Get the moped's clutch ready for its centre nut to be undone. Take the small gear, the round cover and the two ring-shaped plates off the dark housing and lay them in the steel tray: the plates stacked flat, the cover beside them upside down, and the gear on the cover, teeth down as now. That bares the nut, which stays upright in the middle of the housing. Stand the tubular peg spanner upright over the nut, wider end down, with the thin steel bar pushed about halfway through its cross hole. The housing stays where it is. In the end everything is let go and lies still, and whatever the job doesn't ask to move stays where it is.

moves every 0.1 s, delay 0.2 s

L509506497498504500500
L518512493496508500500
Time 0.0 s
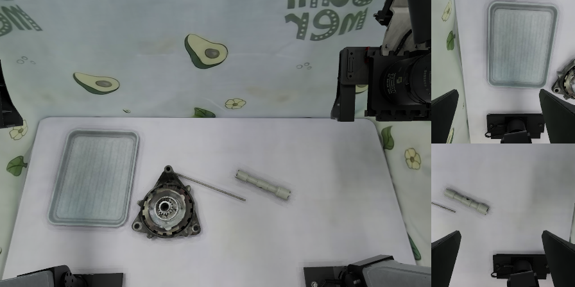C568 R559606308497588548600503502087 L407607306499587549600500501087

L533522487493516501495
L543525482493521502495
L551528479493526503492
L554531478492528504494
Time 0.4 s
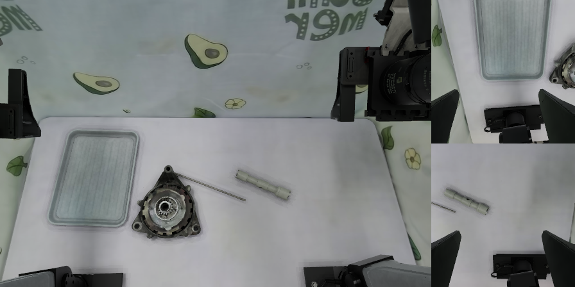C568 R559606308497588548600503502087 L417615302507592538599498487083

L556535477491530505492
L556537477491530506495
L555537477492530508492
L555537478492529508495
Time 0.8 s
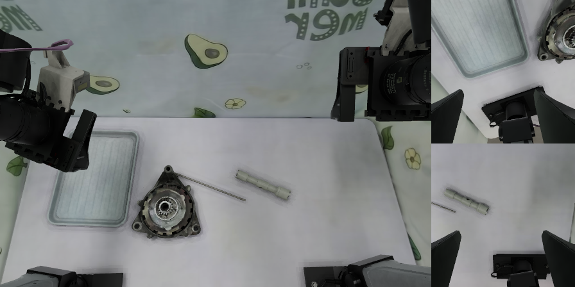C568 R559606308497588548600503502087 L435627295514596524591497458075

L555539479491528510492
L554542480491528511495
L549539482493525511493
L544534484495523510500
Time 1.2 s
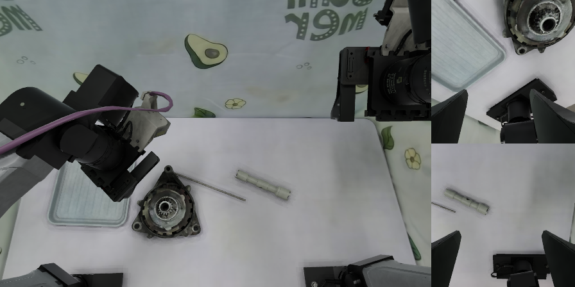C568 R559606308497588548600503502087 L455640286511599508569498428065

L533526488497517508500
L526519492498514506500
L516508499500508503500
L510501504502505500500
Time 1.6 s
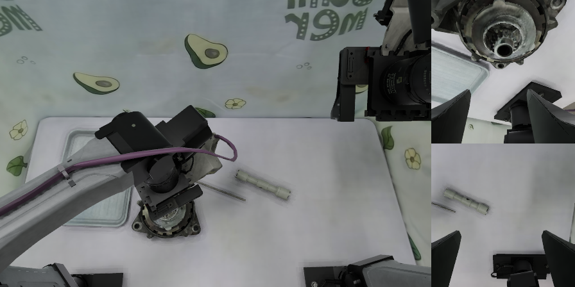C568 R559606308497588548600503502087 L469652279500600497550497413060

L507496507504502498500
L507495507504502498500
L507495506503502498500
L507495506503502498500
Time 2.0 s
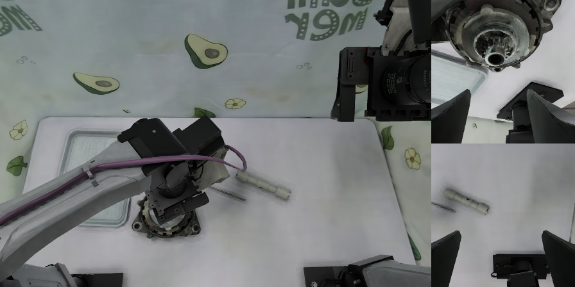C568 R559606308497588548600503502087 L470654278497600496546497411060

L507495505503501498500
L505497504
L503498502
L501499501
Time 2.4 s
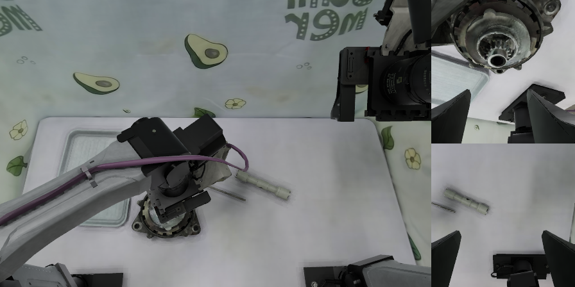C568 R559606308497588548600503502087 L472653279498600498545499411060

hold
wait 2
L499510500
L499519500
L495527497
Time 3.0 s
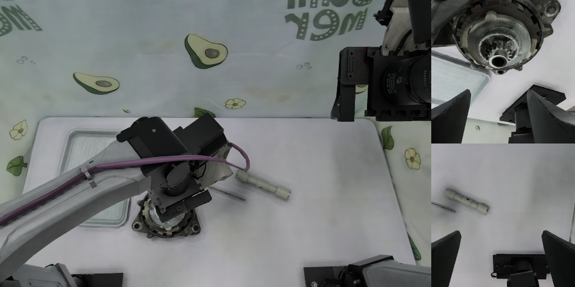C568 R559606308497588548600503502087 L473653280500600500545500411060

L488530493496500504500
L488528492496500504500
L488520493497500504500
L489518493497500504500
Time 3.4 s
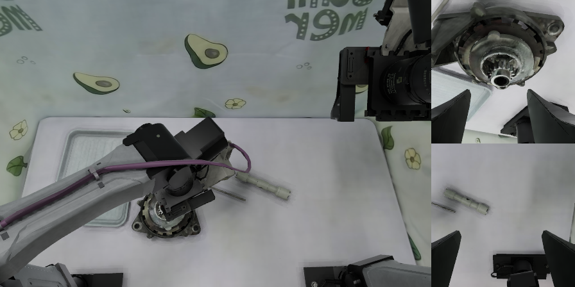C568 R559606308497588548600503502087 L474660281502600501544500410060

L490517494497500503500
L489518494497500503500
L489515493496500504500
L489515493496500504500
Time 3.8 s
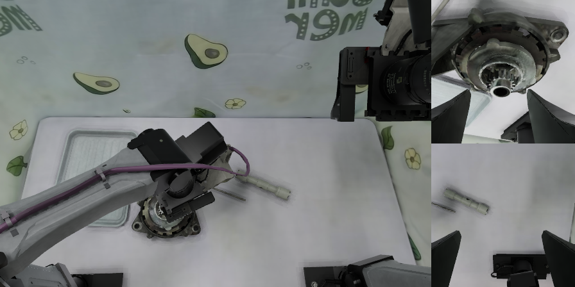C568 R559606308497588548600503502087 L474663281502600502544500410060

L489516493497499503500
L489517493497499503500
L489513493496499504500
L489510493497499503500
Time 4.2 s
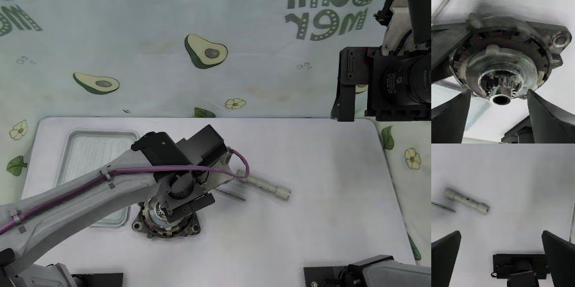C568 R559606308497588548600503502087 L474666281502600501544500410060

L490509494497499503500
L490507494497499503500
L490507494497499503500
L490507493497499503500
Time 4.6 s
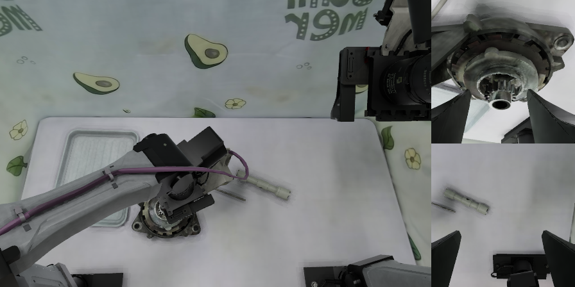C568 R559606308497588548600503502087 L474667281501600501544500410060

L491506494497500502500
L495503496
L498501498
hold
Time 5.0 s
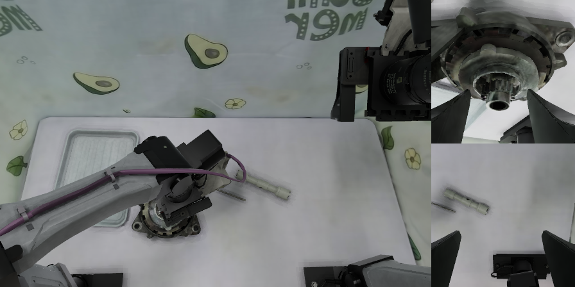C568 R559606308497588548600503502087 L472668279499600499544499410060

hold
hold
L499499500500500500462
L500499500500500500462
L500499500500499500479
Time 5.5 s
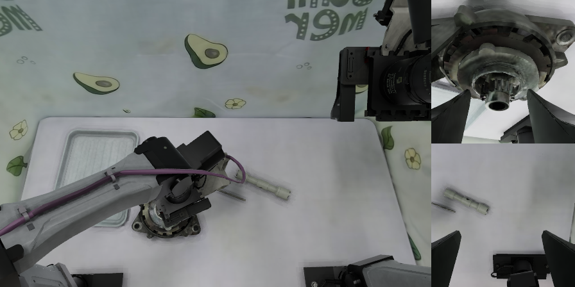C568 R559606308497588548600503502087 L471668279499600499544499410043

L500499500500499500488
L500499500500499500488
L500499500500499500488
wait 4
R493505497499493498500 L503491502501500499490
R485509494498487495500 L504483504
R477513491498479493500 L505476504502500498490
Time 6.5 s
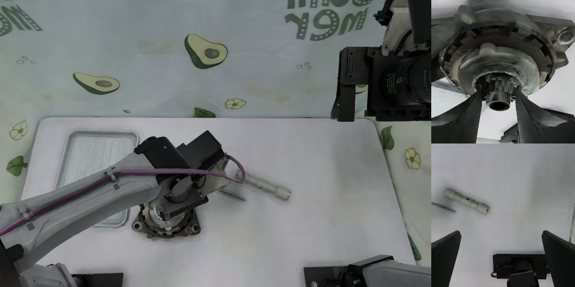C568 R559607308497588548600502502087 L471668279498600498544499410035

R473514490499475491500 L509471507504500496490
R470516488499469489500 L499471509504495496490
R467517486499465488500 L489471512504491495490
R466518486500463487500 L469484518505481495490
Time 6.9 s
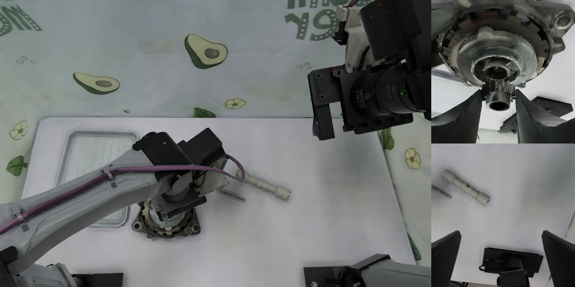C568 R550613304493591541597497524087 L469664278495600496544498410035

R465520487500461487500 L454497521505474496490
R465522488500460487500 L438511517502468498490
R464524489500460486500 L432518514500467500490
R463524488500459487500 L432520514501466500490
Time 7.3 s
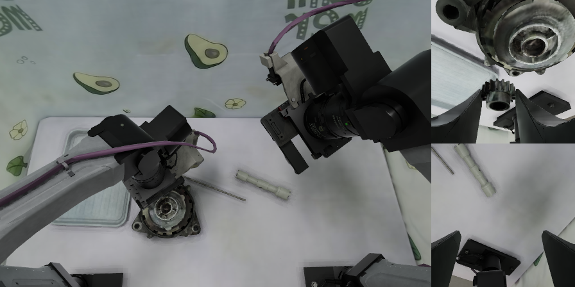C568 R537620298487593534578489561087 L457661284499600498563499423035

R463524488501459487500 L433519515501467500490
R463524489501459488500 L436518515501469500490
R462524488501458489500 L440519514501471500490
R462524488500458489500 L461526508500482500490
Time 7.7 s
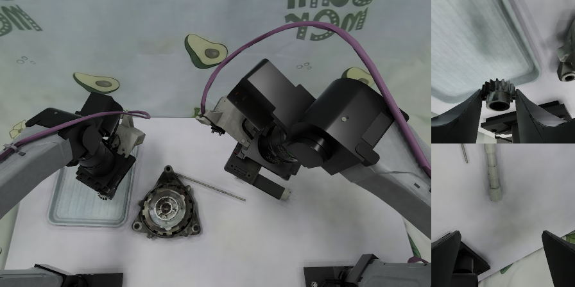C568 R523629291486596525538482591087 L430669291500600498592499460035

R461524487500457490500 L480533501498492500490
R460524487500457491500 L494530497497499500490
R459524486500456492500 L499524496497502500490
R458524485499455492500 L499514498
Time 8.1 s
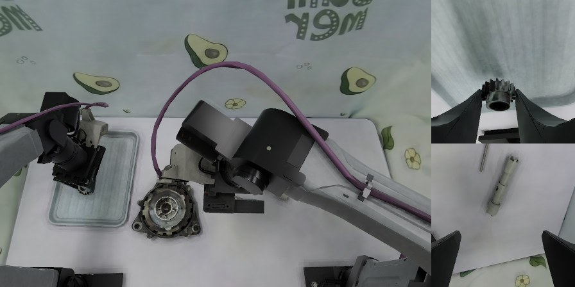C568 R510638287489598518494481598087 L419678293500600499597500477035

R457523485499455493500 L500507498
R454521486499455494500 L500504499
R451517487499455496500 L500504499
R449516486498455497500 L500504499
